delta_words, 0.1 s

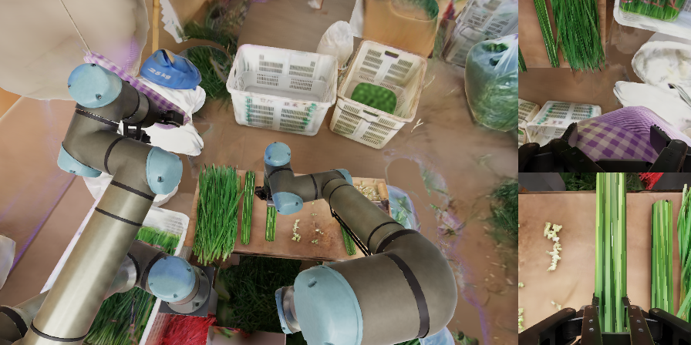R 62 936 443, 0 100 0, -100 0 9, 27. L -267 590 526, 4 86 50, -100 0 8, 88. Camera 1028, 1 85 52, 100 -1 0

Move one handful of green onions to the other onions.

R left 43 down 30 away 2 ccw 2 close 27
